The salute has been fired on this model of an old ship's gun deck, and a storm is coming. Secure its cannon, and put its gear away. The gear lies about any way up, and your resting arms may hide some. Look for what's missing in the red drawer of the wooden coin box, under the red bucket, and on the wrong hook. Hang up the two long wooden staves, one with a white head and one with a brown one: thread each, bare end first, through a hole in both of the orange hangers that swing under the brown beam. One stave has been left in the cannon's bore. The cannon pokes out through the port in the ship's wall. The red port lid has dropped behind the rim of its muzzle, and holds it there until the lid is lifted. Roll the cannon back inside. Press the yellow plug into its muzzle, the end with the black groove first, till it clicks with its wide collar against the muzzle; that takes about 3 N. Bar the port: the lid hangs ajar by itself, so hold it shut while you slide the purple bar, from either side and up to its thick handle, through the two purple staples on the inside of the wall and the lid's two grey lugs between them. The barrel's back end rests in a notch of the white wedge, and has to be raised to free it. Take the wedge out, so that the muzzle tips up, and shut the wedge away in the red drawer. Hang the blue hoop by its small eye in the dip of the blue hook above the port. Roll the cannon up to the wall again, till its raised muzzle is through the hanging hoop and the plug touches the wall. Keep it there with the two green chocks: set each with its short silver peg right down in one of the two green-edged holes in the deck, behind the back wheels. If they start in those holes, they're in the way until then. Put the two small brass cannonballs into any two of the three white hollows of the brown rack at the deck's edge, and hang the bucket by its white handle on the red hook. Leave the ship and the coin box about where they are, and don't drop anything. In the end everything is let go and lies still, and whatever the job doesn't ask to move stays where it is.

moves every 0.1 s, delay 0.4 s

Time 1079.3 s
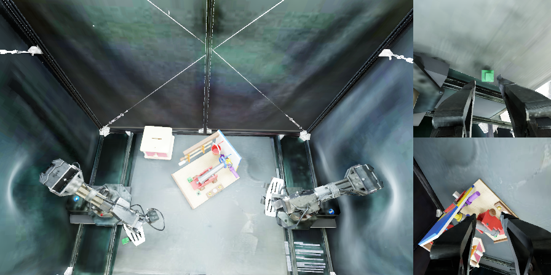C564 R564759314489590542477539411030 L416799270477596486553500415026

L491502492497501503500
L493502495498501502500
L495502497
L495503499
L496503499
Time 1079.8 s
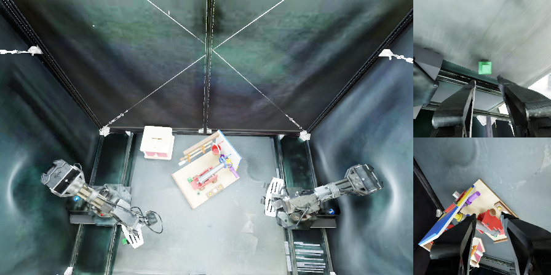C564 R564759314489590542477539411030 L413799268473595483553500415026

L495503499
L495503499
L496503500
L498502501
L498501501
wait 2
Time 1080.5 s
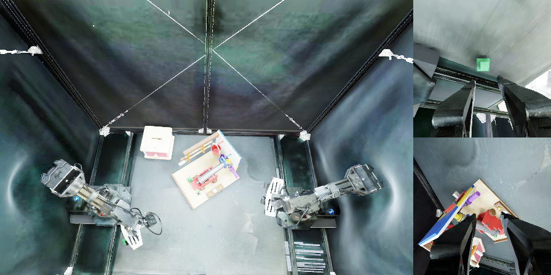C564 R564759314489590542477539411030 L412799266471594482553500415026

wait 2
L497514497500503500500
L494528496499507499500
L493531495500507499500
L493527496500504499500
L496516498
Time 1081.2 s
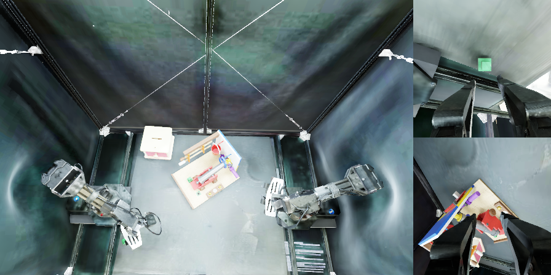C564 R564759314489590542477539411030 L411800266471594482552500414026

L498507500
L499502501
hold
hold
hold
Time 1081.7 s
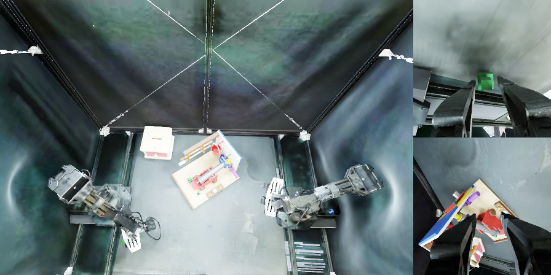C564 R564759314489590542477539411030 L409810265471594484546499411026

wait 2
L500501500500500500474
L500501500500500500474
L500500500500500500486
L500500500500500500489
L501500500500500500489
L500500500500500500489
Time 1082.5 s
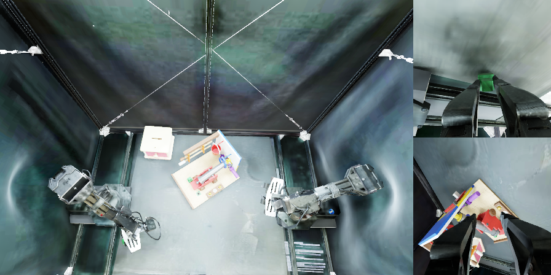C564 R564759314489590542477539411030 L409810265471594484546499411013

L501487500
L502474501
L516472508501500496490
L530475514503499492490
L535482517503497492490
L537484518503497491490
L540486519504497491490
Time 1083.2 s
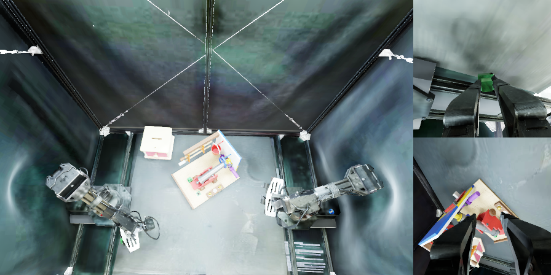C564 R564759314489590542477539411030 L408806266470594485545500411012

L543486521504498490490
L531489514503499492490
L531489515503499492490
L534488517503499491490
L541487522504498490490
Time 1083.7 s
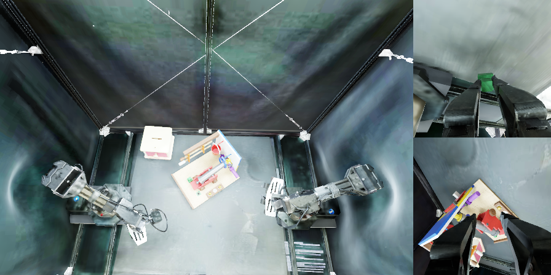C564 R564759314489590542477539411030 L422799275481598491547501412012

L531490516503498493490
L532490516503498492490
L536489518504499491490
L542488522504498490490
L544490524504498489490
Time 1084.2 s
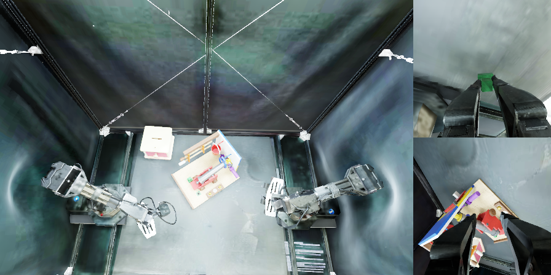C564 R564759314489590542477539411030 L433796282490599496549501413012

L545491525505498489490
L545492525505498489490
L545494525505498488490
L545495526505498488490
L546495526505498488490
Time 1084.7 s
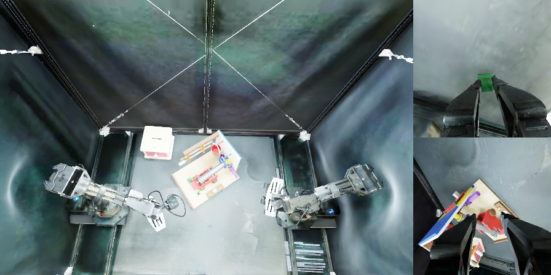C564 R564759314489590542477539411030 L447795291500600502551501414012

L545497526505499489490
L546498526505499488490
L545498526505499488490
L533495518504499491490
L533495518504498491490
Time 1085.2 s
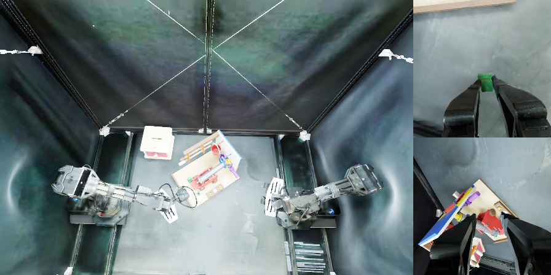C564 R564759314489590542477539411030 L462796301513599509553501415012

L538496521504498489490
L544497526505498488490
L533494520504498491490
L532494519504499491490
L533494518503499490490
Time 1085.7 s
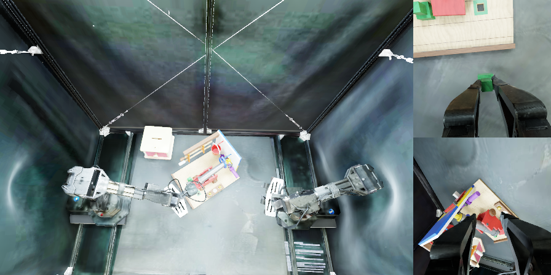C564 R564759314489590542477539411030 L475798309522596516553501415012

L535494520503498490490
L531492519503498491490
L527491515503499492490
L519490511502499493490
L514489507501499495490
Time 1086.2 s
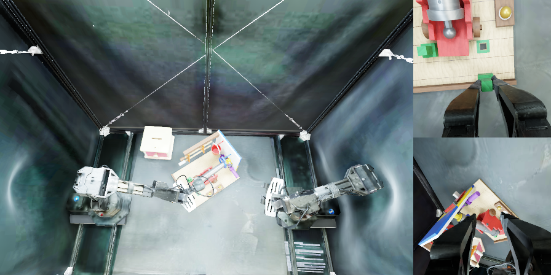C564 R564759314489590542477539411030 L486801317530593521555501416012

L511488505501499495490
L510488504501500496490
L511492505501500496490
L511496506501499496490
L509500506500500497490
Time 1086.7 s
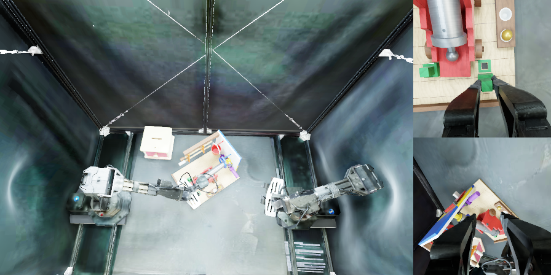C564 R564759314489590542477539411030 L491802320533591523556500417012

L507498504
L507498503
L506500503
L506502504
L506503505
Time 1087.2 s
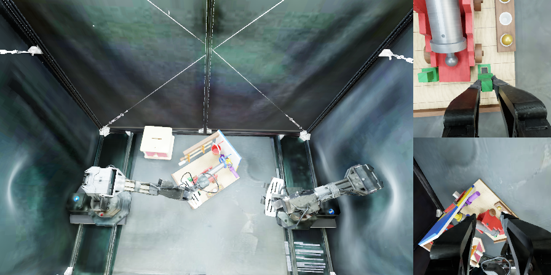C564 R564759314489590542477539411030 L492803321535591523556500417012

L505500504
L504497503
L504495502
L504495502
L504495502
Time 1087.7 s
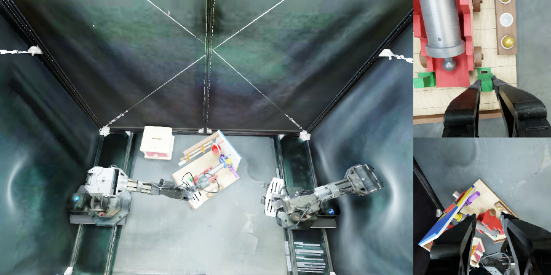C564 R564759314489590542477539411030 L493805321535591523555499417012

L503495502
L502496501
L502496501
L502496500
L502497500
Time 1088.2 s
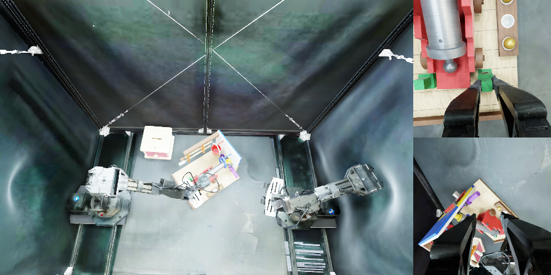C564 R564759314489590542477539411030 L493805322536591523555499417012

L501497500
hold
hold
hold
hold
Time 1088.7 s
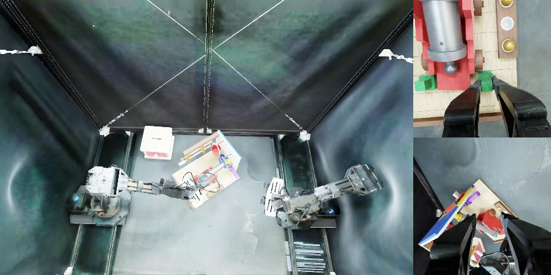C564 R564759314489590542477539411030 L494805322536590523556499417012

hold
L500501500
L500502500
L500503501
L500504501499499501490
L500506501
L500507501
L499510500
L498512500
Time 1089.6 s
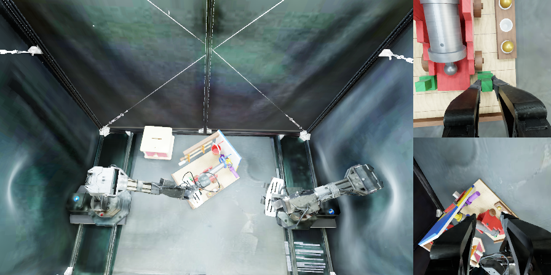C564 R564759314489590542477539411030 L494804322537590523556498417012

L498512499
L497513500
L497512499
L496510499
L496509500
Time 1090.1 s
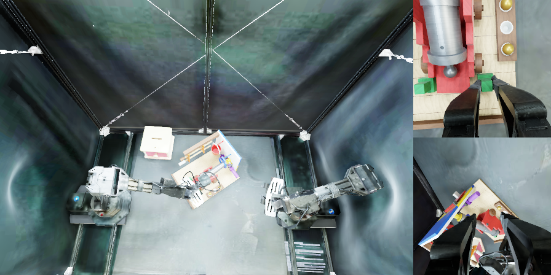C564 R564759314489590542477539411030 L495805322537590523556497417012

L496508500
L496509500
L496508500
L497506500
L496506499
L496506500
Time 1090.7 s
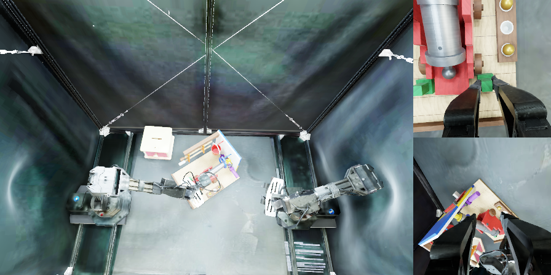C564 R564759314489590542477539411030 L495806322537590523556498417012

L496506500
L497506500
L496506500
L496506500
L496506500
L496506500
L496506500
L496506499
L496504500
L496501501
L495499500
L495497501
L496497501
L497497501
L499496500
L499496499
L499496499
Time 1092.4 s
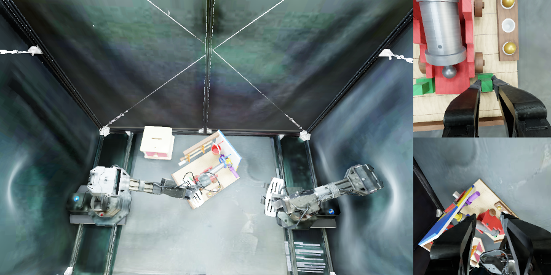C564 R564759314489590542477539411030 L494806322536591523556498417012

L499496500
L499497499
L499497499
L499498499
hold
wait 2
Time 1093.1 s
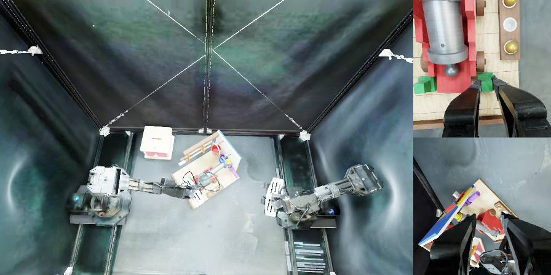C564 R564759314489590542477539411030 L494806322536591523557498418012

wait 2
L500501499
hold
L501503499
L501504499
L501505499
L500507499
L499509499
L498511499
L499509499
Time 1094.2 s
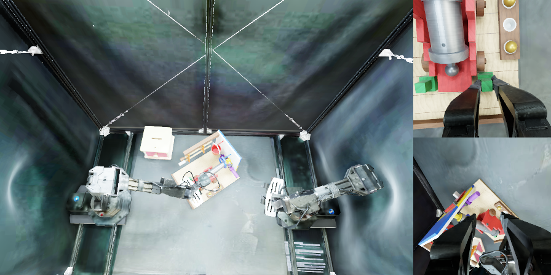C564 R564759314489590542477539411030 L494806322536590523556498417012

L499508499
L499506499
L499506499
L499507499
L499507499
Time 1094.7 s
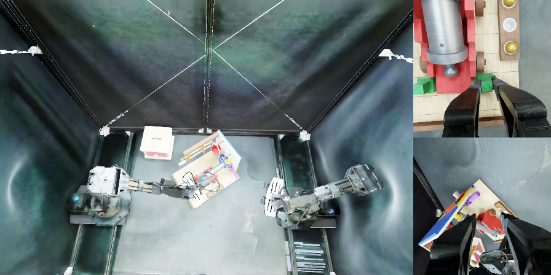C564 R564759314489590542477539411030 L494807322537590523556498417012

L499505500
L499502499
hold
hold
hold
hold
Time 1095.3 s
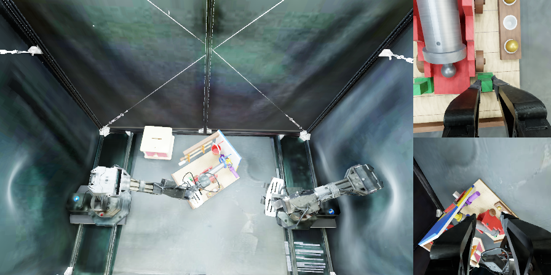C564 R564759314489590542477539411030 L494808322536590523556498417012

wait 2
L500501500500501500514
L500501500500500500506
L500500500
L501498500
L501498501
L501498500
L501498500
L501491499
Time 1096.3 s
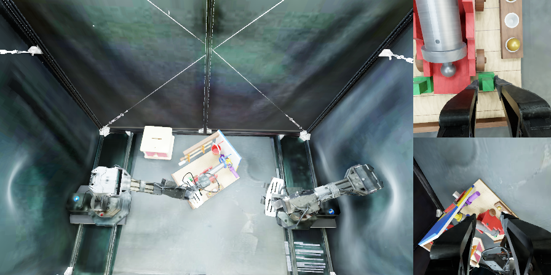C564 R564759314489590542477539411030 L494809322536591523556499417018

L501485499
L498476497
L495471494
L486465487500500498505
L476463480500500499505
L464463473500501500512
L458462470500500500509
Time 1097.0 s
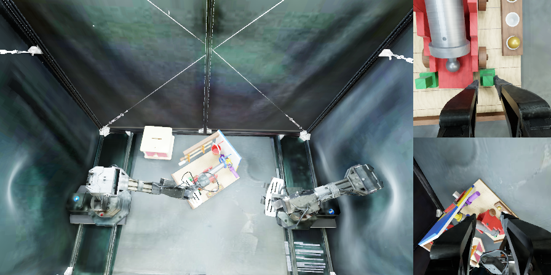C564 R564759314489590542477539411030 L492805322535591523557499418018

L455463470500500500514
L455464469500500500510
L469478481500500500506
L486490491
L496500499
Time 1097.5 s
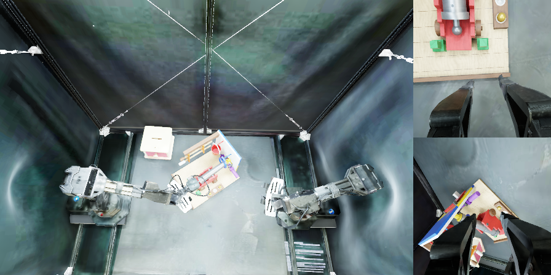C564 R564759314489590542477539411030 L477788311536590523557499418034

hold
hold
hold
hold
hold
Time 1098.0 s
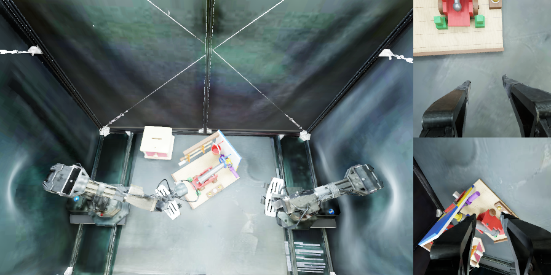C564 R564759314489590542477539411030 L470782306537590523556498417040

hold
hold
hold
hold
hold
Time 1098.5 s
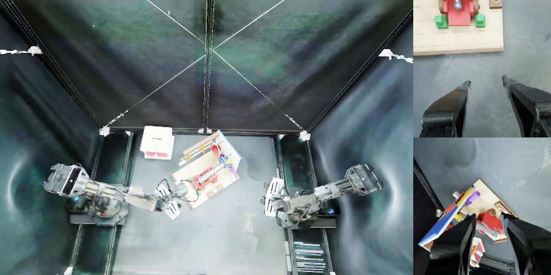C564 R564759314489590542477539411030 L470782306536590523557498418040

hold
hold
hold
hold
hold
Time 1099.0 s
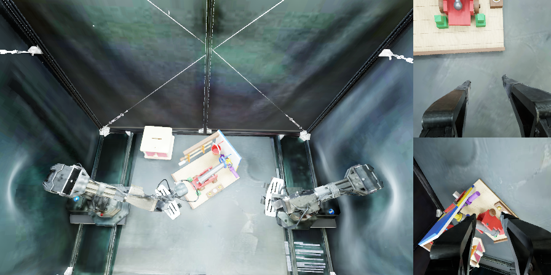C564 R564759314489590542477539411030 L470782306536590523557498418040

done
